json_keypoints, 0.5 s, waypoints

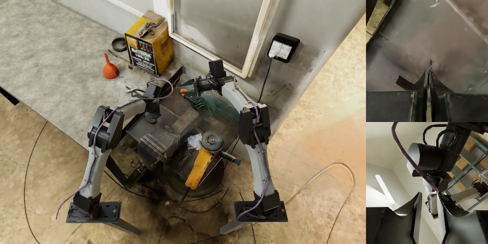R 497 -12 280, 8 94 -33, -71 -18 -68, 23. L 490 122 61, 46 -8 -89, 0 -100 9, 3. Camera -148 -18 1065, 51 -1 -86, 0 -100 0
{"right": {"points": [487.0, -125.0, 319.5, 511.8, -8.4, 294.1, 481.4, -16.2, 264.9]}, "left": {"points": [434.7, 131.3, 167.6, 489.7, 110.4, 62.4, 489.6, 133.1, 60.3]}}

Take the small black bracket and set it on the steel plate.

{"right": {"points": [487.3, -124.1, 313.2, 512.9, -7.6, 287.7, 482.1, -15.3, 258.3]}, "left": {"points": [429.8, 135.0, 145.9, 479.4, 121.1, 37.1, 479.5, 141.1, 36.4]}}
